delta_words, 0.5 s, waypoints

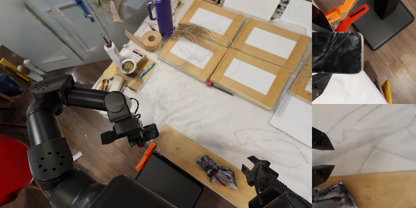R 263 801 -9, 4 96 29, -62 25 -75, 29. L -213 852 125, -1 100 0, -32 0 95, 77. Camera 915, -15 94 32, 99 16 0

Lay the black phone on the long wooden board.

R right 9 up 2 away 1 tipaway 1 tipright 1 open 1 L right 123 up 20 near 59 cw 41 tipright 1 close 41
